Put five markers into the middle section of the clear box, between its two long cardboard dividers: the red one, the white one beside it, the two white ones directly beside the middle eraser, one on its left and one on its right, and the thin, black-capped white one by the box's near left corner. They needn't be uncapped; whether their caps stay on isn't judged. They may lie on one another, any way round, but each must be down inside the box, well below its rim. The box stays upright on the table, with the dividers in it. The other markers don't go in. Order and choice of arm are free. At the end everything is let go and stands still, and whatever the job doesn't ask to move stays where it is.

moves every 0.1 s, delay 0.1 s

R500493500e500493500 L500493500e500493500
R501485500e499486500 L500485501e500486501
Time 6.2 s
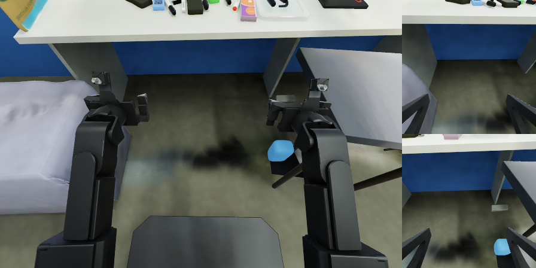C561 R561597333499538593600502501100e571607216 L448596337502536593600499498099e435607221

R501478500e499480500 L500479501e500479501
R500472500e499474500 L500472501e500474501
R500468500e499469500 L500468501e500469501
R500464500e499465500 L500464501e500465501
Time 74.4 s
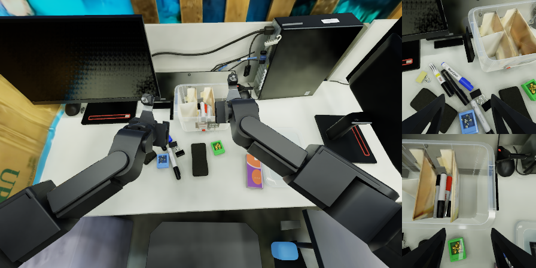C561 R524623344495579561600500509060e585590267 L466622328511570571599501485058e401587249

R537498476505499501500
R531502480503499500500
R524498484503499500500
R518496486503499501500
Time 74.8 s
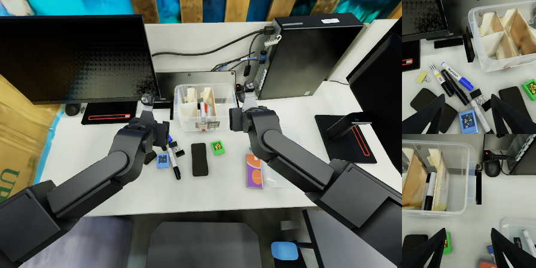C561 R535622339494574567599499510060e595590259 L466622328511570571599501485058e401587249

R520499485502499501500
R520501486501499500500
R516500488501500500500
R512499490e509501483
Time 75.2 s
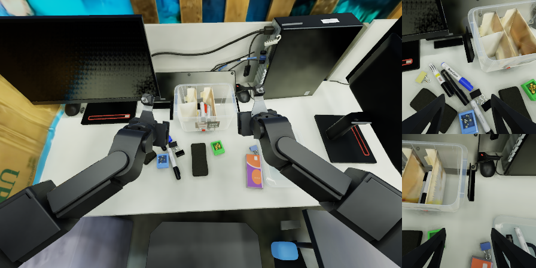C561 R540622336493572569599499511060e600589254 L466622328511570571599501485058e401587249

R510500490501500500500e508501484
R511501489
R512500490501499500500
R513499491
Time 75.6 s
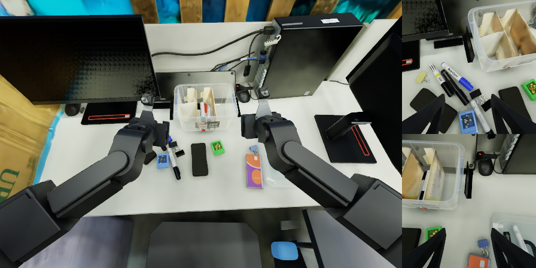C561 R542621334492570571599500512060e602590251 L466622328511570571599501485058e401587249

R511501492
R506501493
R504500494
R504500494
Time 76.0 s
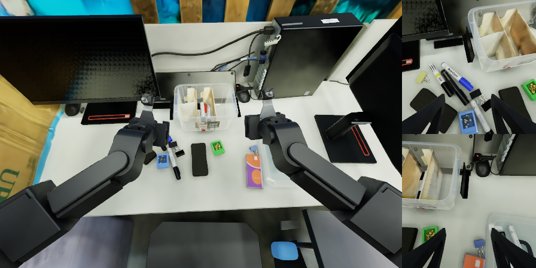C561 R544621333492570571599499512060e604589249 L466622328511570571599501485058e401587249

R504501494
R504501494
R503501495
R502499498
hold
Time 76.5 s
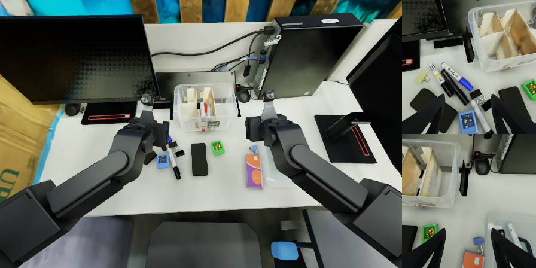C561 R545622332492570571599500512060e604589248 L466622328511570571599501485058e401587249

hold
hold
hold
hold
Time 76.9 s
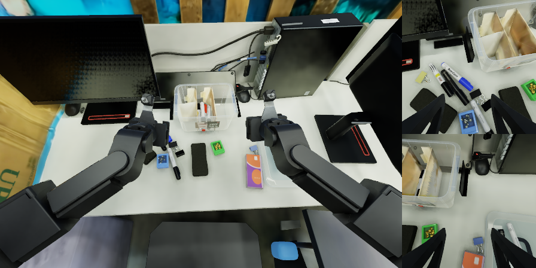C561 R545622332492570571599499512060e604589248 L466622328511570571599501485059e401587249

hold
hold
hold
hold
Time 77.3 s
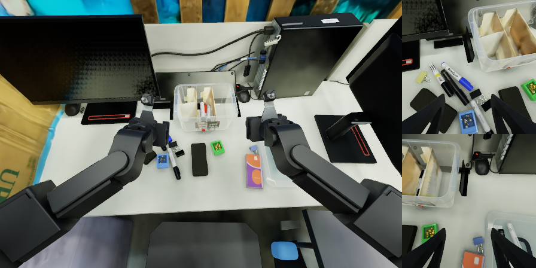C561 R545622332492570571599499512060e604589248 L466622328511570571599501485059e401587249

hold
hold
hold
hold
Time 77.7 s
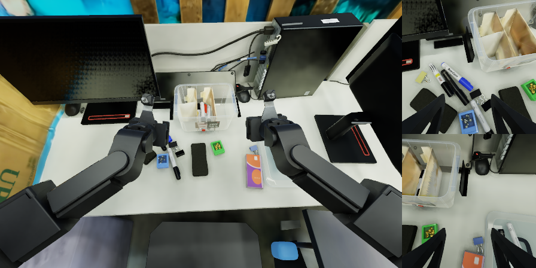C561 R545622332492570571599499512060e604589248 L466622328511570571599501485059e401587249

done
